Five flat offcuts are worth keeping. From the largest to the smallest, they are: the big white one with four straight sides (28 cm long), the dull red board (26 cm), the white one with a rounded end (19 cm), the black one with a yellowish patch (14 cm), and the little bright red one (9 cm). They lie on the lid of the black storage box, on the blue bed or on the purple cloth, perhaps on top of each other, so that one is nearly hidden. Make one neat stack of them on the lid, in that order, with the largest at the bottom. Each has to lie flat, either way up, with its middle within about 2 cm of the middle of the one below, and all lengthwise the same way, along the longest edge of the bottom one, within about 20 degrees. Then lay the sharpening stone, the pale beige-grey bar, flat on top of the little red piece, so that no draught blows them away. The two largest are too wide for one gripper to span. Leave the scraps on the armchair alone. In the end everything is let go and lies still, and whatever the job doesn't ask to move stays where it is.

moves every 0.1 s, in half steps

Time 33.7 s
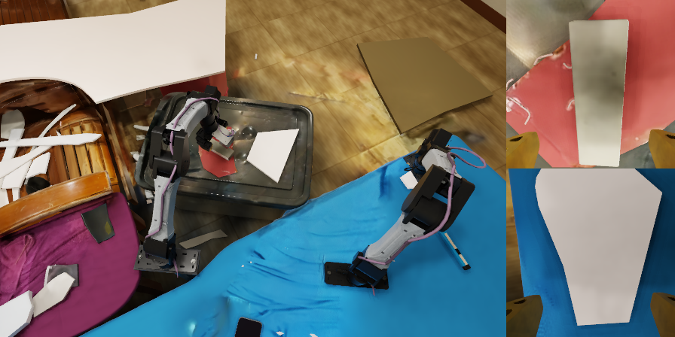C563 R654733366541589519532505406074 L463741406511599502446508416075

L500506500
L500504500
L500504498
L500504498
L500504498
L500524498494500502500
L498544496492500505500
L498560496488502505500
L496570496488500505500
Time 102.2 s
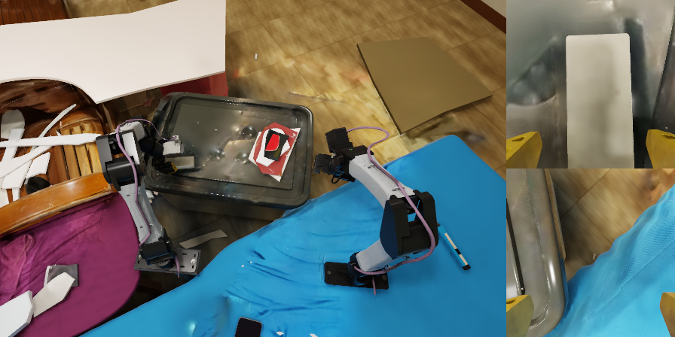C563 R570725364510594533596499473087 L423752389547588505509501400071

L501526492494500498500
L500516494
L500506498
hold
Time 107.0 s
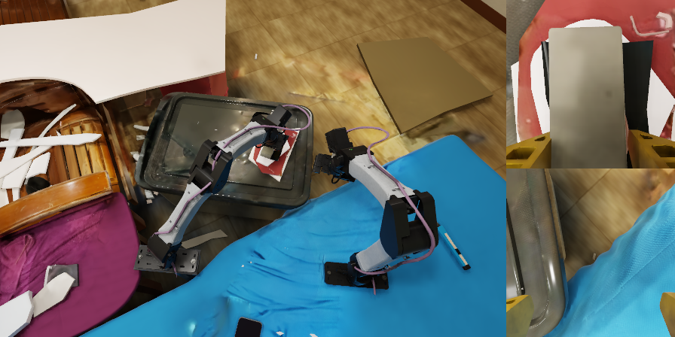C563 R570725364510594533596499473087 L521745407516591538592500461046

L507490518510496497490
L507490518510496497490
L507490518510496497490
L507490518510496497490
L507490516508498497490
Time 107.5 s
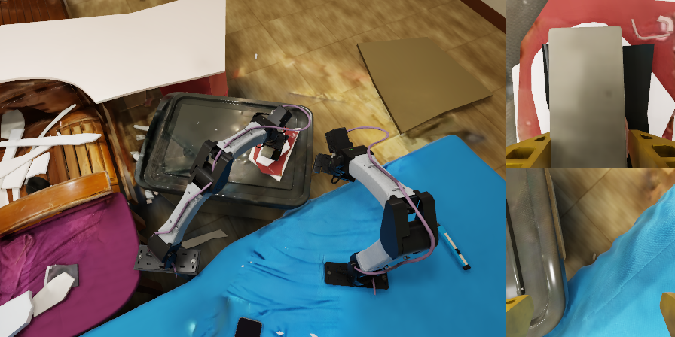C563 R570725364510594533596499473087 L521745408516590540593500462046

L505490514508498497490
L505488510506498498490
L504488506
L504488504
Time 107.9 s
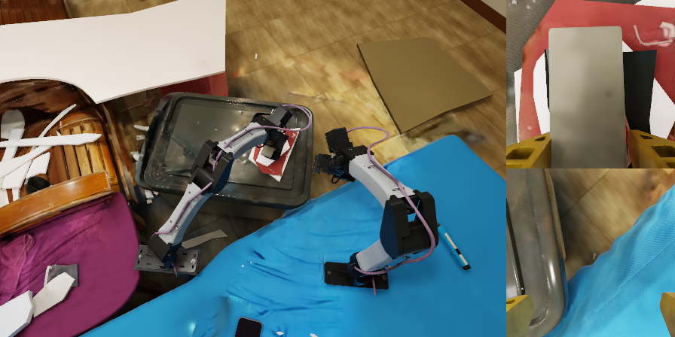C563 R570725364510594533596499473087 L521745409516590541593501463046

L502488504
L502490504
L502490504
L502490502
L504490502
L504490502
L502490502
L502490502
L502492502
L502492502
L502492500
L502492500
L502492500
L502492500
L502492500
L502494500
L502494500
L502494500
L502494500
L502494500
L502494500500502500518
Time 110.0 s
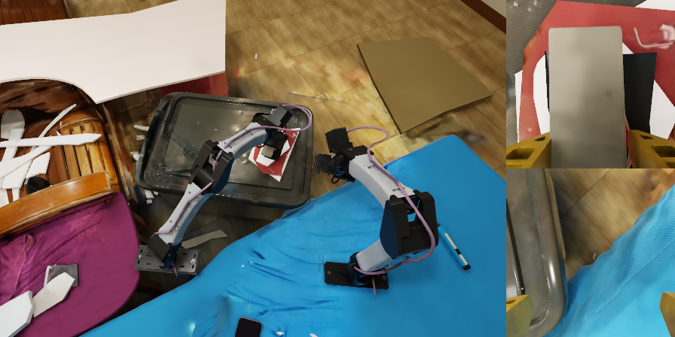C563 R570725364510594533596499473087 L521745409516589542593501463046

L502494500500502500518
L500494500500502500516
L498500496
L495510492
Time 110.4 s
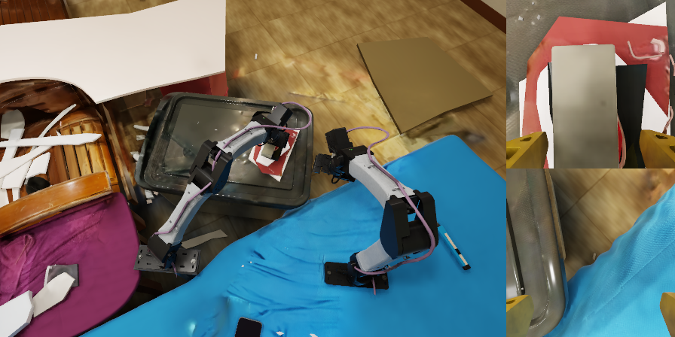C563 R570725364510594533596499473087 L522742410518588545593500463062

L493516492494500504500
L493498490496500502500
L493478490500500500500
L493454492
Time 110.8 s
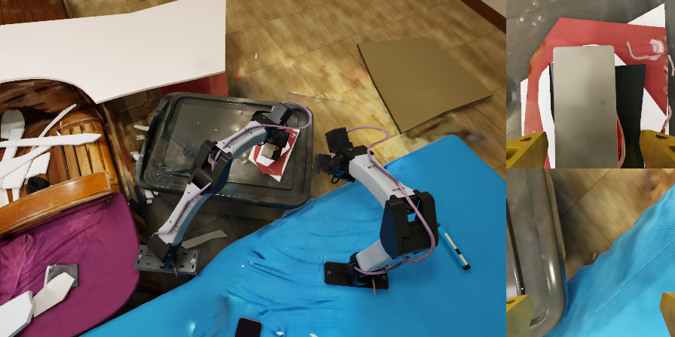C563 R570725364510594533596499473087 L522740410518588545593500463062

L493432492502500498500
L478414474
L463402455496500502500
L447410434492500507500
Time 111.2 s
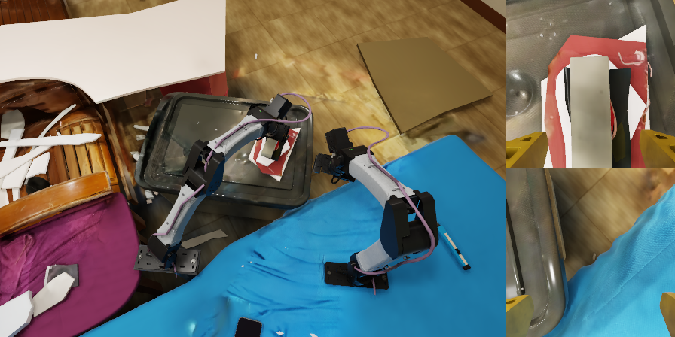C563 R570725364510594533596499473087 L520724408520586547593498463062

L438430422491500509500
L443470426489500511500
L451498437487500511500
L469518462489500509500
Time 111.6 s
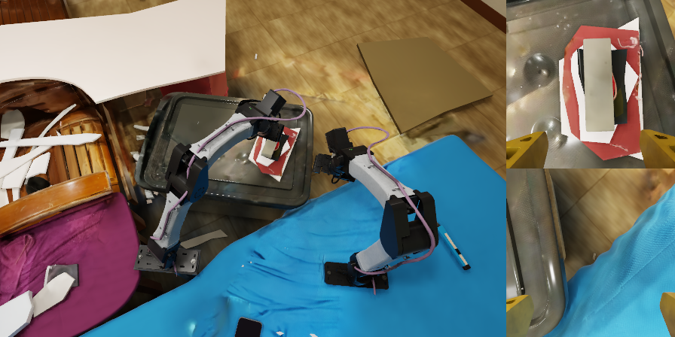C563 R570725364510594533596499473087 L513712398520587546593499463062

L480528477491500509500
L487530487490500507500
L489528489492500507500
L489526489492500507500
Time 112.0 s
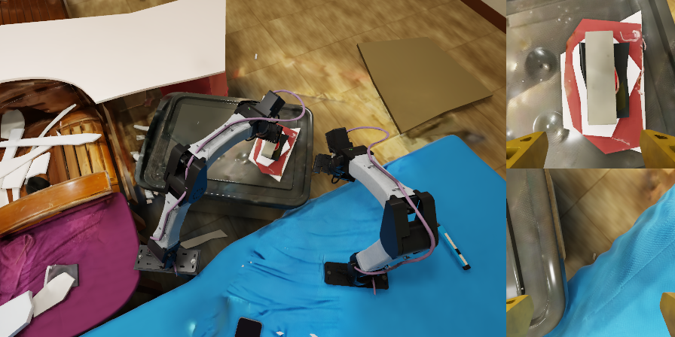C563 R570725364510594533596499473087 L512713397519587545593499463062

L491526491492500507500
L491522491494500504500
L494518494
L496514496
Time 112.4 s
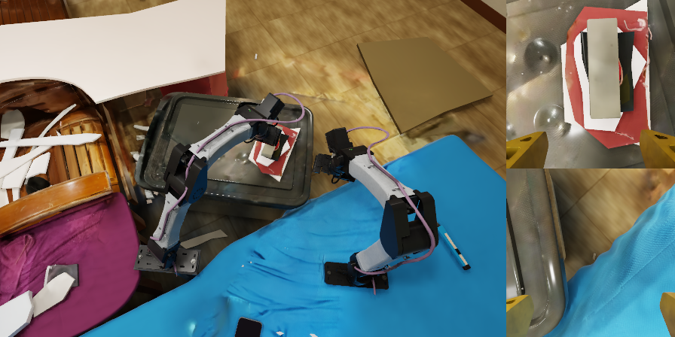C563 R570725364510594533596499473087 L511716396516589542593501463062

hold
L502498504
L502498504
L502498504
L502498504
L502498504
L502498504
L502498502
L502498502
hold
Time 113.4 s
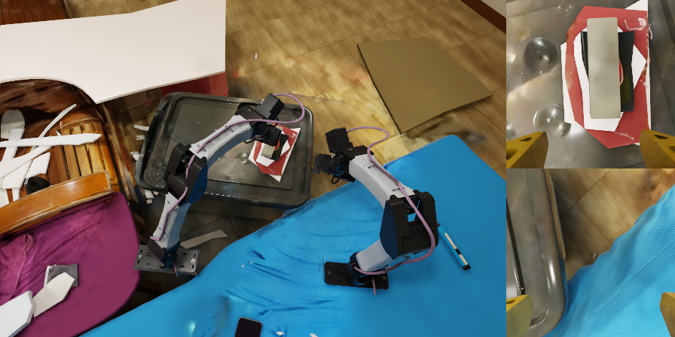C563 R570725364510594533596499473087 L511716396517589543593501463062

hold
hold
hold
hold
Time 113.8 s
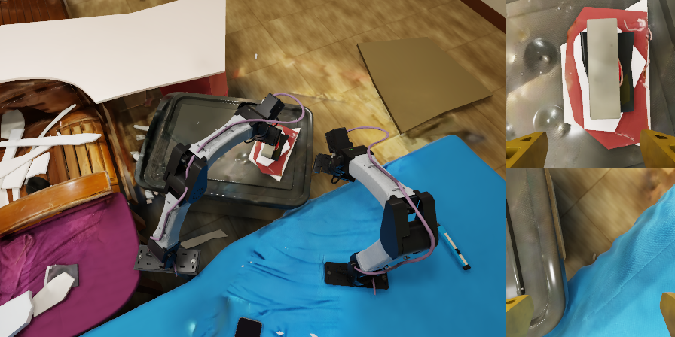C563 R570725364510594533596499473087 L511716396517589543593501463062

hold
hold
hold
hold
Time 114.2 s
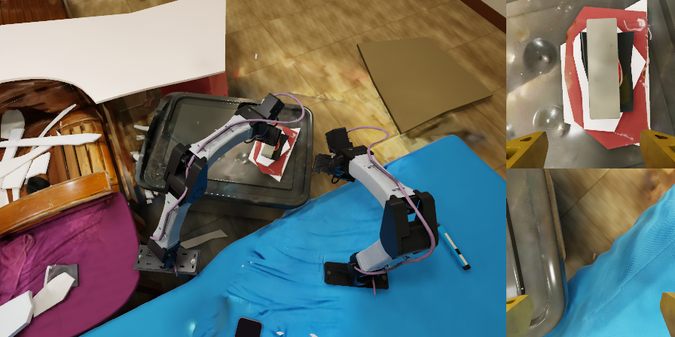C563 R570725364510594533596499473087 L511716396517589543593500463062

hold
hold
hold
hold
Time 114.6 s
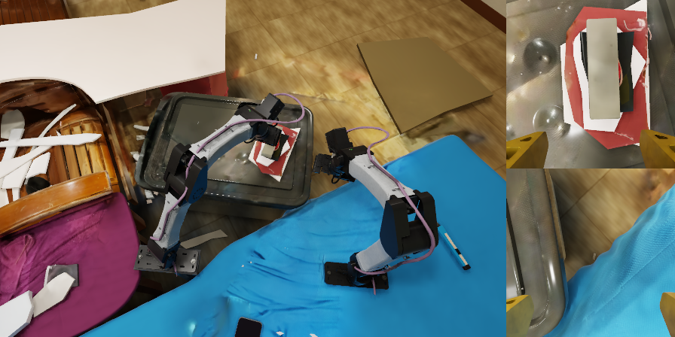C563 R570725364510594533596499473087 L511716396517589543593500463062

done
